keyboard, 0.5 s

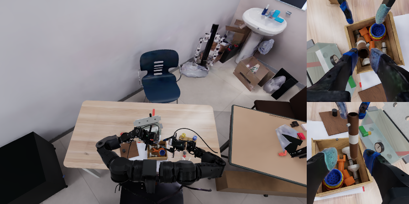R 75 1139 392, -88 41 23, 17 -17 97, 37. L 23 1117 403, 58 82 2, -21 17 -96, 16. Camera 1321, 0 84 54, 100 -1 0

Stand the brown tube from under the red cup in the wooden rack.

R> a9 f4 w4 x1 L> w1 x16
